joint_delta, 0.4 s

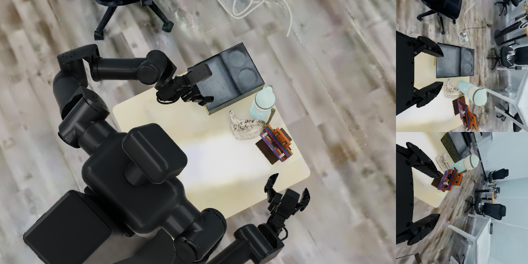R joints 32 -12 -22 -130 -6 38 30, 373 -333 206, 79 21 -58, 27 -96 1, 105. L joints -21 47 -38 -124 94 53 59, 405 128 218, 52 -18 -83, -32 -95 1, 80. Camera 9 -213 1981, 14 14 -98, 69 -72 0

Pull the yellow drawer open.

L556534489516416467414499
